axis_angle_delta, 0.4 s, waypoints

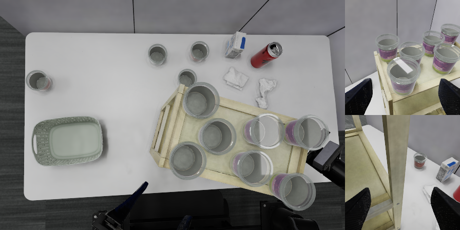R 301 -196 289, 64 64 -42, 71 -70 2, 72. L 197 160 536, 71 -58 -38, -62 -78 3, 79. Camera 307 189 935, 8 -11 -99, -2 -99 11

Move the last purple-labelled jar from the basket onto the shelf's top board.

right position: -1.9 -1.3 2.4; rotation: 0.85 -0.44 0.29 1.6; gripper: 7.2
left position: -0.1 0.3 0.1; rotation: -0.13 -0.62 0.77 0.6; gripper: 7.9
